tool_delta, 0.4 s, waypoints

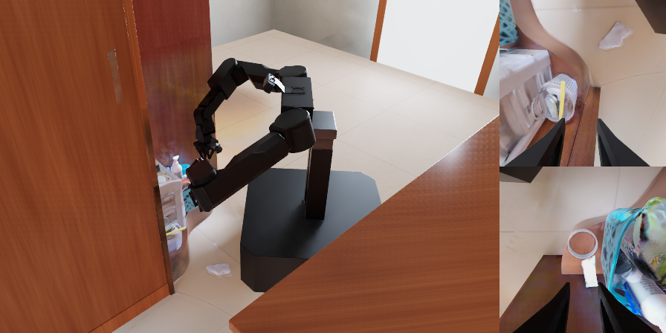R -205 1143 1739, -2 100 -2, -73 -3 -69, 29. L -199 1115 1348, -19 98 7, 65 18 -73, 33. Base. Camera 1344, 0 56 83, 100 0 0

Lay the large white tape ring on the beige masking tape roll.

R472461643503501502501 L500500500500500500501 B500500500
